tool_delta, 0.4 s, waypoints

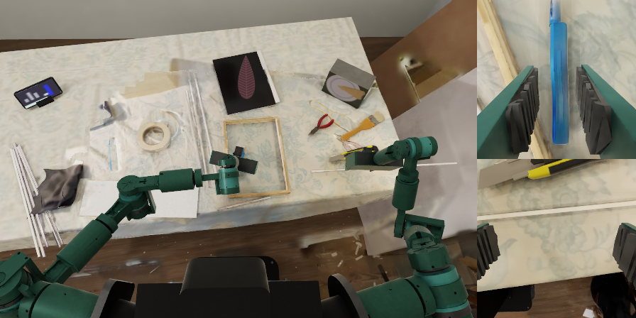R 439 1072 436, 0 97 22, 100 1 -3, 80. L 6 1099 466, 11 91 39, 97 -1 -26, 26. Camera 1155, 1 92 40, 100 -1 0

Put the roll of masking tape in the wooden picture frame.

R501498499500500500500 L535356516493495502499
